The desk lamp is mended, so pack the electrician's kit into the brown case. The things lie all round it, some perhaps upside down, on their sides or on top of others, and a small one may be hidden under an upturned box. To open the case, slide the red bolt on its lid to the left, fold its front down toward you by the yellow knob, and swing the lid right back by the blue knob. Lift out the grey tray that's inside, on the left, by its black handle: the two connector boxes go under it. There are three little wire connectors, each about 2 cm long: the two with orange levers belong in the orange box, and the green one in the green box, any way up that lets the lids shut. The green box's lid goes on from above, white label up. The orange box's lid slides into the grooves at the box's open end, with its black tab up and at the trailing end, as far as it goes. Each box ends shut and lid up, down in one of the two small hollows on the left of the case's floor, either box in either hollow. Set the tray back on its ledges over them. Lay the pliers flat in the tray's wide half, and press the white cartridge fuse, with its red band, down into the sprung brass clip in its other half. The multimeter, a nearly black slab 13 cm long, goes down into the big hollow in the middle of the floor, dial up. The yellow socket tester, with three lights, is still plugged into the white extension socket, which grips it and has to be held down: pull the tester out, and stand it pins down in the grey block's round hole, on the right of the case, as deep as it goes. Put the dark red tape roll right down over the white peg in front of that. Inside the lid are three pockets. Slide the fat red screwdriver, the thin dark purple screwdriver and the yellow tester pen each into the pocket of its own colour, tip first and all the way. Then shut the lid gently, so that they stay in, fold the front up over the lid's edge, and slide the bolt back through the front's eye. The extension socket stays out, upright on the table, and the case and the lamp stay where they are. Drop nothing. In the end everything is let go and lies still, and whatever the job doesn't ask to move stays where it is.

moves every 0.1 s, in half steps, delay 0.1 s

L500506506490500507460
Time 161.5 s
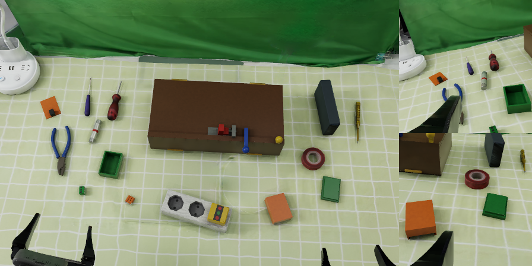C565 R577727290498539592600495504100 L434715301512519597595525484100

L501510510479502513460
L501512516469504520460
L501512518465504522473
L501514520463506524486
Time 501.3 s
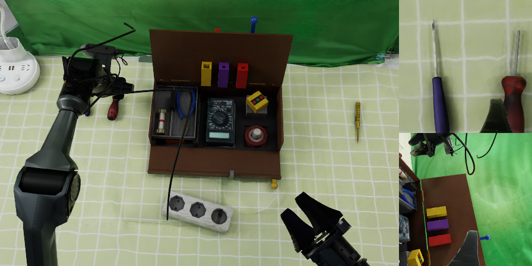C565 R541690303438499579519403514066 L444743392505594533599499488046

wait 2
L498516504
L497534510
L497546516500502500500
L497548518
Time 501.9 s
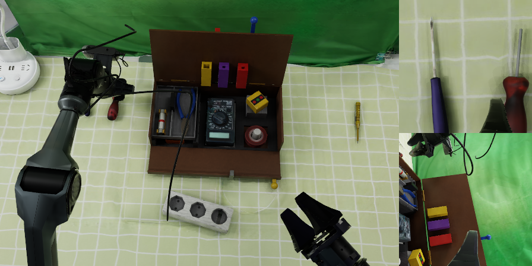C565 R541690304438499579519403514066 L444746392505595532599499488046

L499534516
L499524516
L499518516
L497516516506502500500
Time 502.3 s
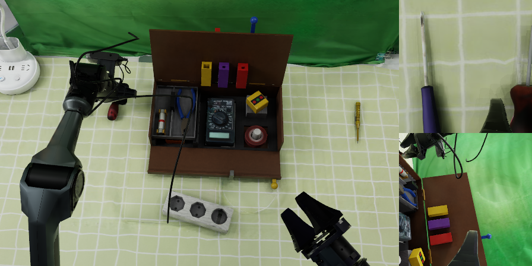C565 R541691304438499579519403514066 L444753393504595531599499488046

L497508512
L499508512
L499512510
L499516510
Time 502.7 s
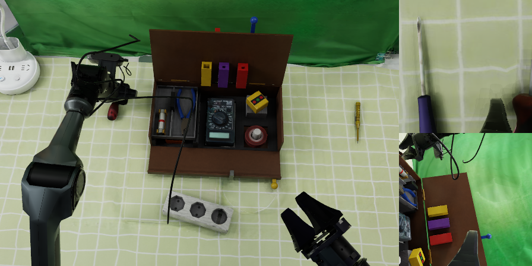C565 R541691304438499579519403514067 L444755395505595532599499488046

L497518510
L496510508
L496504508
L498500508
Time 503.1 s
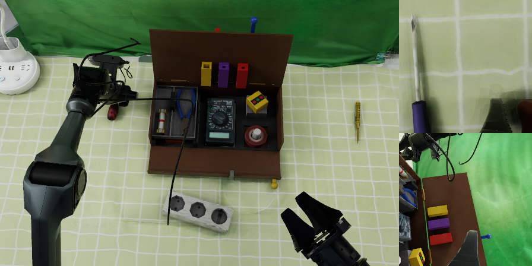C565 R541691304438499579519403514067 L444758395504595532599499488046

L498500506
L496500506
L496498506504502500466
L498498504502502500466
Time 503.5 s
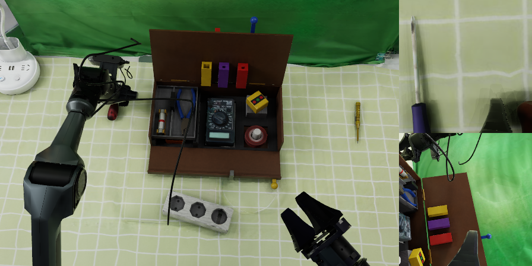C565 R541691304438499579519403514067 L444758396505594533599500487031

L498500502500500500480
L498500500500500500488
L498500500500498500489
L498500500500498500489
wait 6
L500474500
L500448498
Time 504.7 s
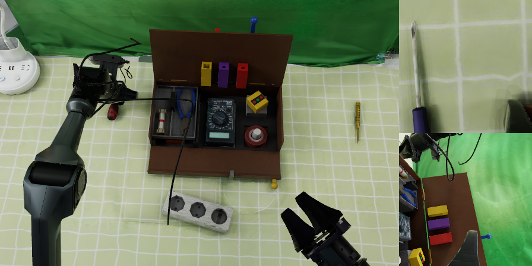C565 R541691304438499579519403514067 L444758396505594533599500487024

L513432481498500496490
L528422464495502490490
L530434466497502490490
L539450452493502486490
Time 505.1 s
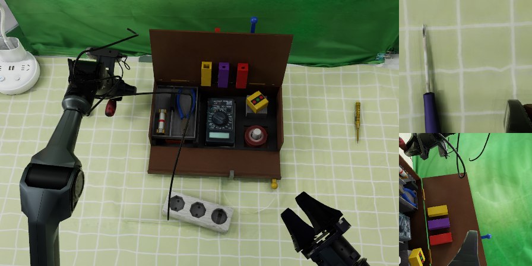C565 R541691304438499579519403514067 L445747394507594533599498487024

L553464439491502484490
L564466426489504481490
L555470445491504484490
L555466447493502482490
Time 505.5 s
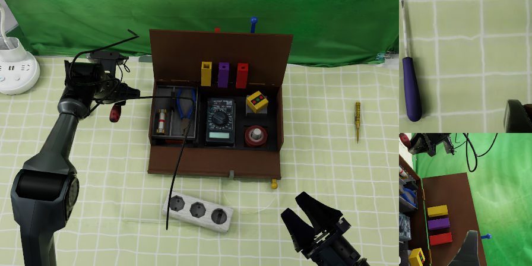C565 R541691304438499579519403514067 L451742385514595529599489487024

L557464441491502482490
L562462428489502481490
L553470445493502484490
L553470443493504484490
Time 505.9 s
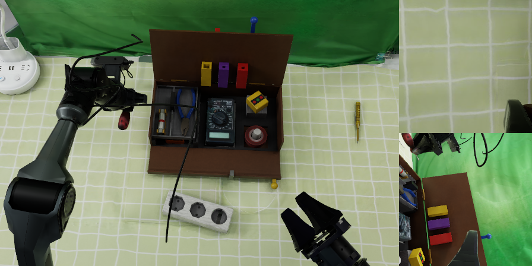C565 R541691304438499579519403514067 L458737377522594526597481488024

L557468437491504482490
L562462428491502478490
L551468443491502484490
L553468441491502484490
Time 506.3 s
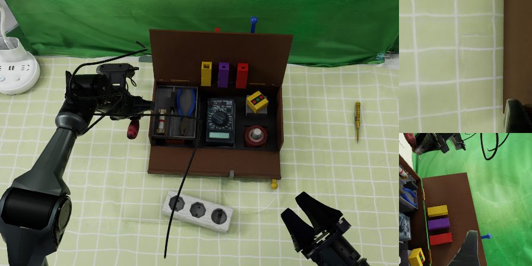C565 R541691304438499579519403514067 L465732369530593523595472489024

L554466435491504482490
L562462424489504479490
L551470441491504482490
L551470439489504485490
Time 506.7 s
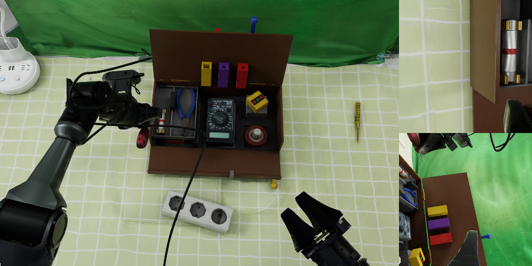C565 R541691304438499579519403514067 L472727361537591520593464490024

L554468433489504483490
L560462423489504481490
L549468439491504484490
L551468439491504484490
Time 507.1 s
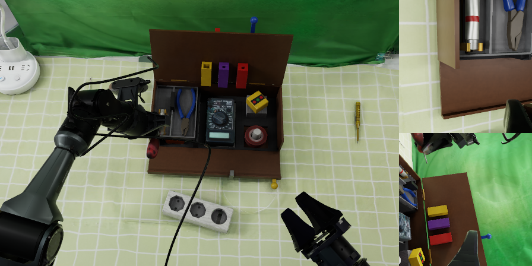C565 R541691304438499579519403514067 L478723353544588517590457491024

L552466433489504483490
L560462423487504479490
L549470437489504483490
L549470437489504485490
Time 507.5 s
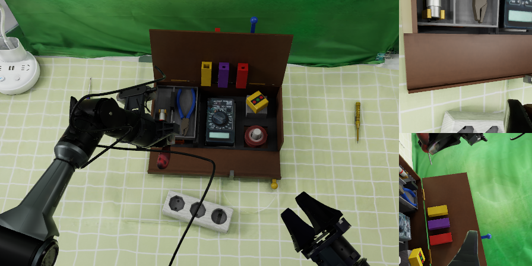C565 R541691304438499579519403514067 L485718345551585514586450492024

L550466431489504483490
L558462421489504481490
L547468437491504484490
R491500490500496500492 L547468439491504484490
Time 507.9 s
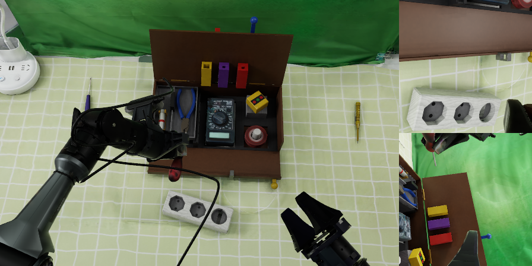C565 R541691304438499579519403514067 L492713336558581510582443494024

R481500483500490500492 L550466435491502482490
R475500477500486502485 L558460425489502479490
R479500479502488502486 L545468443491502482490
R470498470502484500492 L545466445493502482490
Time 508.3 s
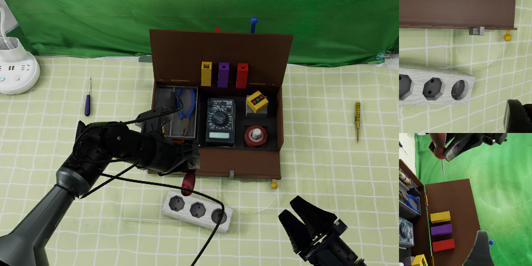C565 R539691302436500576519403515050 L499708327564577507577436497024

R460496462502478500500 L549464439493502482490
R454494457502474500500 L556458429491502478490
R466496466502480500500 L543466444493502482490
R468496466502482500500 L539468448493502484490
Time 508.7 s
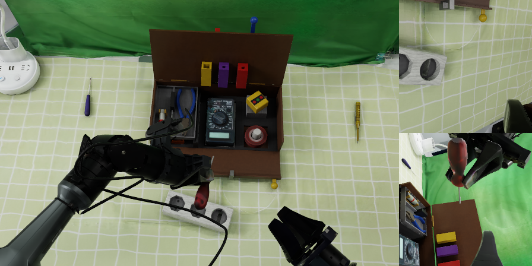C565 R533691297427500568517403518046 L507703318571570504570429499024

R466494466502482500500 L537470450493502486490
R468496466502482500500 L539470450493502486490
R474496473502486500500 L534474454493502486490
R483494481502490502500 L526480463495502488490
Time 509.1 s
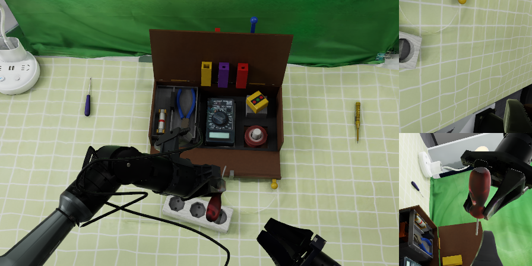C565 R528691292421500561515403519046 L511699312574567502567426501024

R487494485502492502500 L522482469495502490490
R487494487502492502500 L520482471496502492490
R487496487502492500500 L519484473496502492490
R487496489502492500500 L517484473496502492490
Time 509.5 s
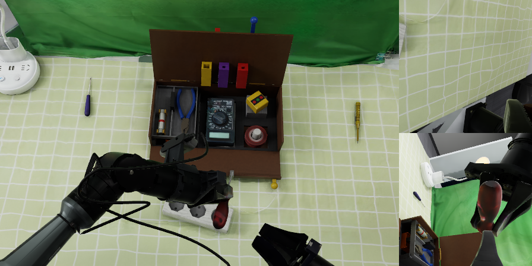C565 R525691290418499557514403519046 L514698309577564501564423502024

R489496489502494500500 L517484475498502492490
R487496489502494500500 L515484475498502492490
R489496491 L515486475498502492490
R496496496 L511488479498502494490
